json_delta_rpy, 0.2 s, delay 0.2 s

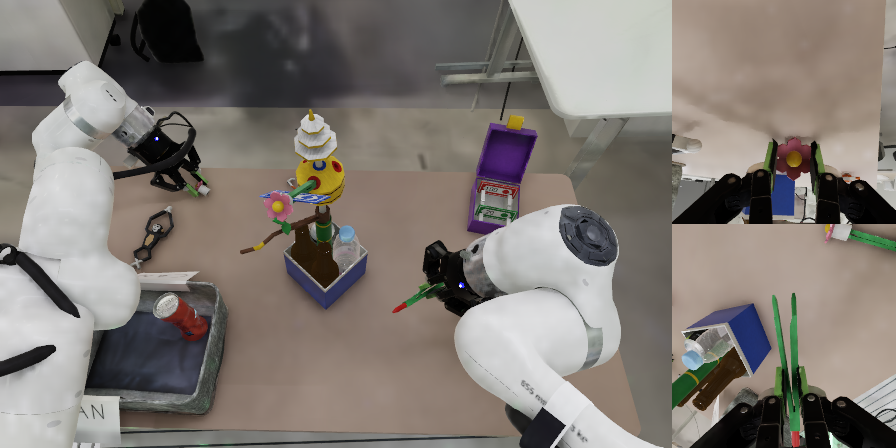R 345 -173 207, 23 28 -93, -80 -49 -35, 14. L 698 301 20, -28 -58 -77, 89 -45 1, 33. Camera 28 -5 952, 51 -2 -86, -2 -100 0

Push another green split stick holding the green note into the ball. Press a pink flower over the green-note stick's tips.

{"right": {"position": {"x": 18.3, "y": -13.0, "z": 10.3}, "rotation": {"roll": 4.2, "pitch": 0.8, "yaw": -2.7}}, "left": {"grip": 0.01}}
